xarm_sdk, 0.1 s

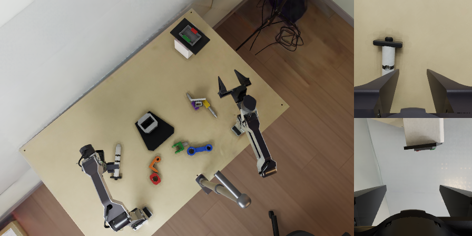R 229 -420 170, 96 -28 -1, 28 95 12, 88. L 293 323 69, -1 9 -100, 61 79 6, 48. Camera 44 72 1495, 14 -13 -98, -66 -75 0
right.set_servo_cartesian([229.4, -420.1, 170.1, 95.5, 83.0, 79.3])
right.set_gripper_position(850)
left.set_servo_cartesian([293.1, 322.8, 69.5, 176.4, -3.5, 142.8])
left.set_gripper_position(469)

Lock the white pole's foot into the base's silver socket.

right.set_servo_cartesian([229.1, -420.8, 172.4, 95.0, 83.0, 78.7])
left.set_servo_cartesian([296.8, 319.9, 61.9, 177.6, -8.9, 140.2])
left.set_gripper_position(462)
